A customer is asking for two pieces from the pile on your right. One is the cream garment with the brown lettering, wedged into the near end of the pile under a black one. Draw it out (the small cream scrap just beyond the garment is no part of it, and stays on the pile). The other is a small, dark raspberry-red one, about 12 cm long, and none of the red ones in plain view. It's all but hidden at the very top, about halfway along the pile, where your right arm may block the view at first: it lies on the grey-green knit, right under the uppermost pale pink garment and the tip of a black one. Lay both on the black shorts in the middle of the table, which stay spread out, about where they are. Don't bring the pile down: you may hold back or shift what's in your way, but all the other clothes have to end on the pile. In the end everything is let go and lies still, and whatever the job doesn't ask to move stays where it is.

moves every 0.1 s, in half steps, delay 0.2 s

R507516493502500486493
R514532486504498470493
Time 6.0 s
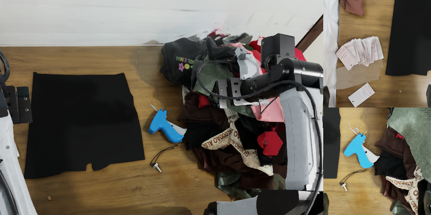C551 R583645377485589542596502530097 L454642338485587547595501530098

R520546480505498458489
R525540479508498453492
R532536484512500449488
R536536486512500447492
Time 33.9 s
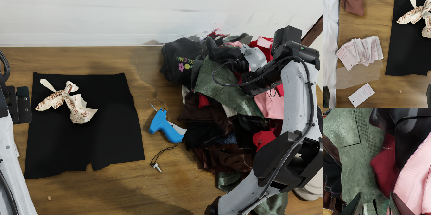C551 R609657400506592539587476544029 L454642338485587547595501530098

R515522526505502495500
R511528527505502495500
R509530527505502495500
R509526525505502495500
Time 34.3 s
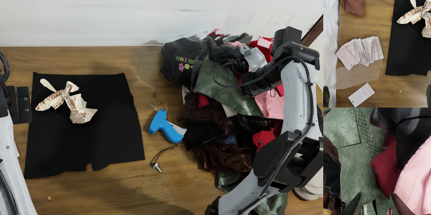C551 R609658400506592539586476544029 L454642338485587547595501530098

R509524525503504494500
R509522525503504494500
R511522523503502494500
R513522524503504494500
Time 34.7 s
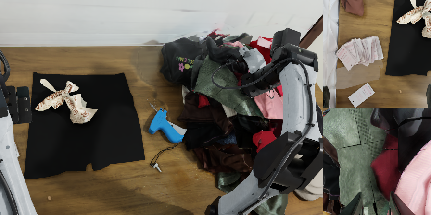C551 R609658400506592540586475544029 L454642338485587547595501530098

R511522523503504494500
R509520523503502494500
R511520523503502494500
R511520523501504494500
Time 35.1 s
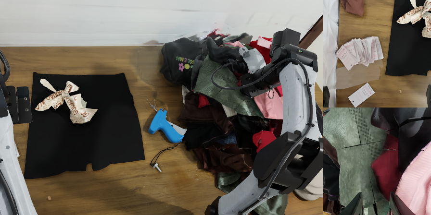C551 R609659400506592540586475544029 L454642338485587547595501530098

R509518523503504494500
R511520523503502494500
R506506515501504494500
R499494508501504494500
R490484503503504494500
R484476498503504494500
R478478497
R478478497
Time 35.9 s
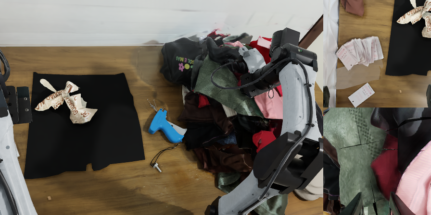C551 R608658400507592539586474544029 L454642338485587547595501530098

R480484496
R482482496
R482482496
R486482496
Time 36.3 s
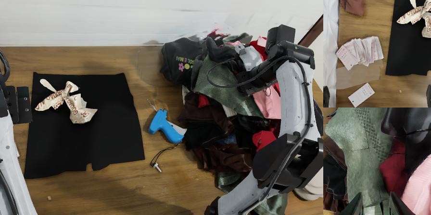C551 R605657400507592539586474544029 L454642338485587547595501530098

R492484497
R496484498
R498484498
R498484500
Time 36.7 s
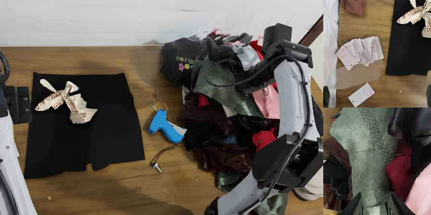C551 R604656399508592539586474544029 L454642338485587547595501530098

R498484500
R496484500
R498488498
R500492498
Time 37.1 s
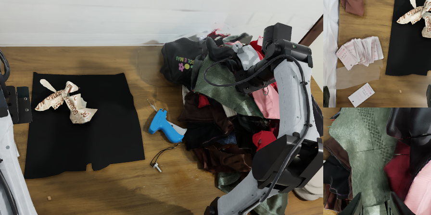C551 R603655400509591540586473543029 L454642338485587547595501530098

hold
hold
hold
hold
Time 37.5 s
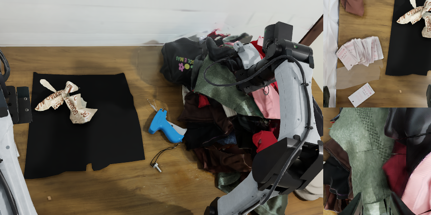C551 R603654399509591541586472542029 L454642338485587547595501530098

R514506504498494502500
R527510507498488502500
R539510513498488500500
R544512519498490500500
R537514527498490502500
R531520528498490504500
R523522523496492504500
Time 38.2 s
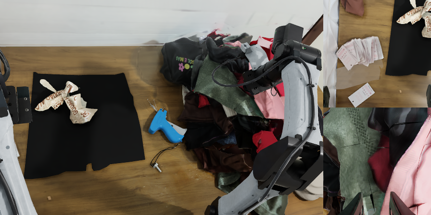C551 R610653400509590542585471544029 L454642338485587547595501530098

R512530520498494502500
R502532516498494502500
R498538516498494502500
R497540512498496502500
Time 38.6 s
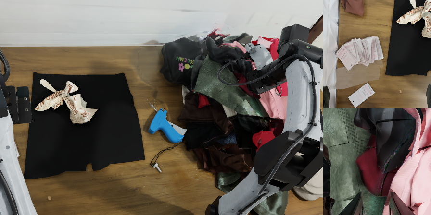C551 R612654401509591541585472545029 L454642338485587547595501530098

R497538512
R497532510
R495528509
R495522507
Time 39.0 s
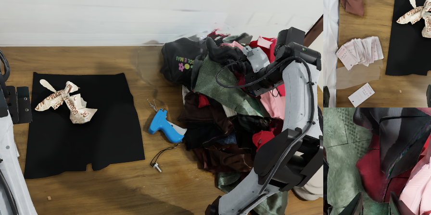C551 R612658402508591540585472545029 L454642338485587547595501530098

R497520506
R497518506
R497518506
R497518506
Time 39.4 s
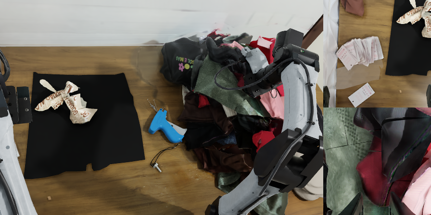C551 R612659402508591541585472545029 L454642338485587547595501530098

R497518506
R498516504
R498514504
R498512502
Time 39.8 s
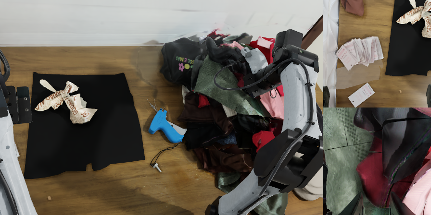C551 R612660403508591542584471545029 L454642338485587547595501530098

R498512502
R498512502
R498510500
R498510500
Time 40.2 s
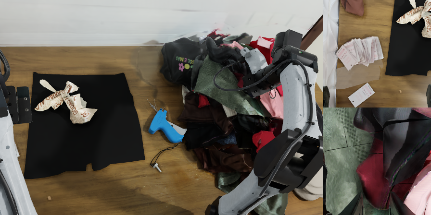C551 R612660403508590542584471545029 L454642338485587547595501530098

R498510500
R498510500
R498510500496498502471
R498510500496498502471
R495512495493496505489
R496510498496498504491
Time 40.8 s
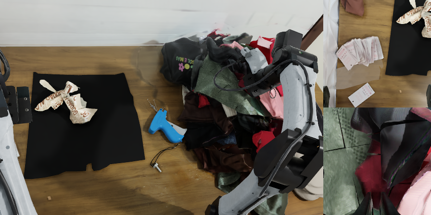C551 R612660403509590542584471545010 L454642338485587547595501530098

R496510498496498504491
R496510498496498504491
R496508498
R496508498
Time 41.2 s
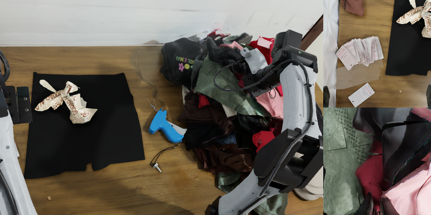C551 R612660403508590542584471546010 L454642338485587547595501530098

R496508498
R498506498
R500500500500500500491
hold
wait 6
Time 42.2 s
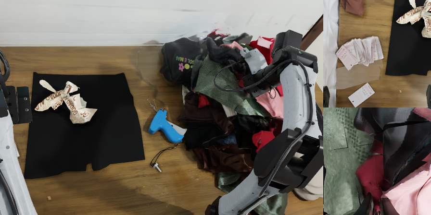C551 R612660403508590542584471546009 L454642338485587547595501530098

R496500496500516500491
R491498493500532500491
R489498489500546500491
R486498484500554500491
R484498480500558502491
R483496474500560504491
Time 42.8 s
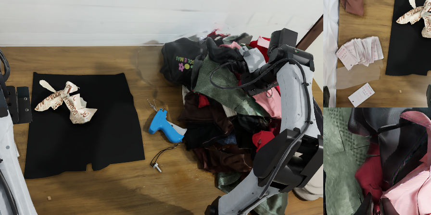C551 R611660404517590541590469531009 L454642338485587547595501530098

R485496472500560504491
R486496468498560504491
R481494453495548505491
R477494437495536505491
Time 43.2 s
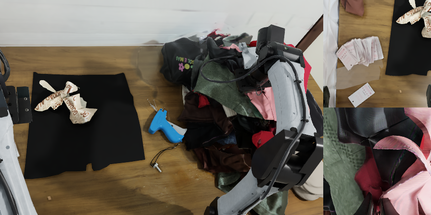C551 R610660404526588538594468510009 L454642338485587547595501530098

R475492419493528505491
R471492402491524505491
R471490390491520505491
R475490384490520503491
